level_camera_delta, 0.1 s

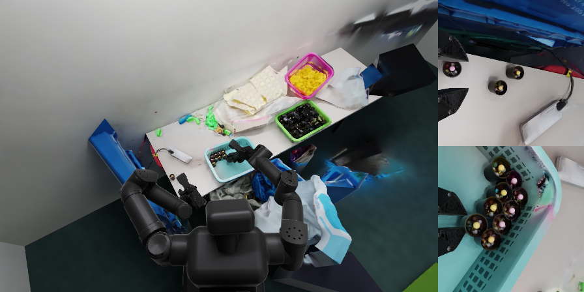R 61 1360 725, -55 78 28, 45 0 89, 17. L -205 1286 478, -38 79 48, 78 0 63, 37. Camera 1388, 0 86 51, 100 0 0

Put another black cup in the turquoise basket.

R502500501500500500499 L497511497500499500501
